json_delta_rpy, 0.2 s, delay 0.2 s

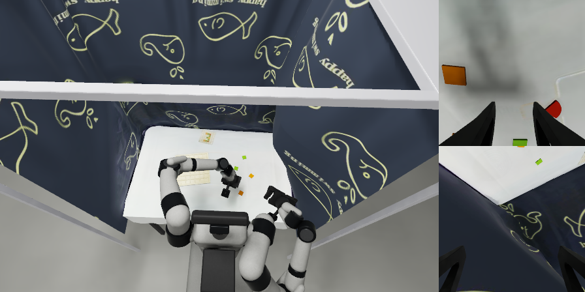R 195 -261 319, 75 -2 -66, 33 88 35, 89. L 338 -53 53, 5 -1 -100, 35 94 1, 36. Camera -189 -9 1337, 53 2 -85, 3 -100 -1

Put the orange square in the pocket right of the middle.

{"left": {"position": {"x": -6.1, "y": -12.0, "z": -3.3}, "rotation": {"roll": 0.1, "pitch": 0.2, "yaw": -1.3}, "grip": 0.41}}
